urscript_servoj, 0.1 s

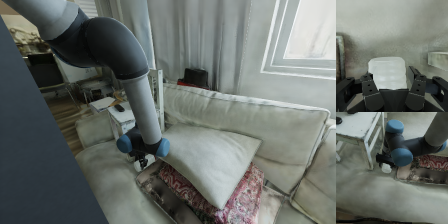R joints -166 47 33 -164 -78 210, 379 289 35, -14 18 -97, 29 95 14, 55. Camera 47 -237 661, 69 57 -45, 60 -79 -8
servoj([-2.8948, 0.8142, 0.5736, -2.8636, -1.3584, 3.6590])
rq_move(91)

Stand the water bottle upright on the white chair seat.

servoj([-2.8961, 0.7923, 0.6003, -2.8417, -1.3634, 3.6342])
rq_move(211)
